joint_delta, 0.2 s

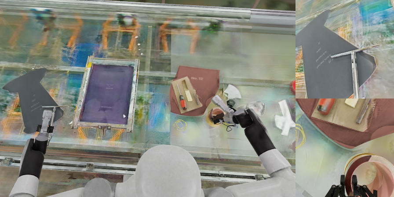R joints 101 76 -113 -93 63 46 31, 463 -350 100, 33 27 -91, 64 -77 0, 14. L joints -91 105 117 -90 -65 22 3, 356 685 83, 61 38 -69, 7 -90 -43, 31. Camera 23 53 1254, 43 1 -90, 6 -100 1

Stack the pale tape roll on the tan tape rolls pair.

R498500499501501498500486 L500500500500500500500501
